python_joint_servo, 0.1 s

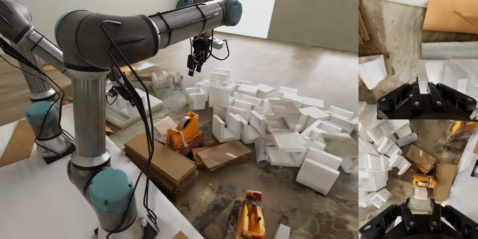R joints 90 -78 72 -83 -79 -100, 568 -116 422, -3 20 -98, -98 -17 0, 62. L joints 66 -90 140 -160 -80 -25, 470 292 144, 38 2 -93, -6 100 0, 20. Camera -148 -710 754, 61 59 -54, 70 -72 0
right.servo_j([1.576, -1.364, 1.265, -1.442, -1.373, -1.739])
right.gripper.move(0.062)
left.servo_j([1.155, -1.567, 2.445, -2.794, -1.400, -0.440])
left.gripper.move(0.020)

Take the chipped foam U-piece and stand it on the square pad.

right.gripper.move(0.063)
left.servo_j([1.156, -1.559, 2.451, -2.807, -1.400, -0.439])
left.gripper.move(0.000)
